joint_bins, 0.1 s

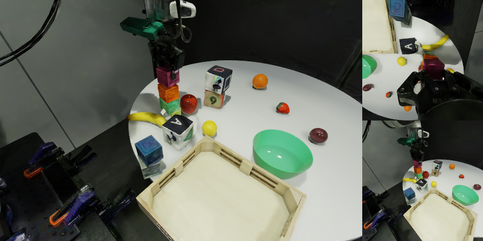R joints -3 18 0 -119 0 138 1, 588 -26 197, 1 0 -100, 4 100 0, 49. Camera 207 -422 474, 56 50 -66, 66 -75 -2

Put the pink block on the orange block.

128 128 128 128 128 128 128 24
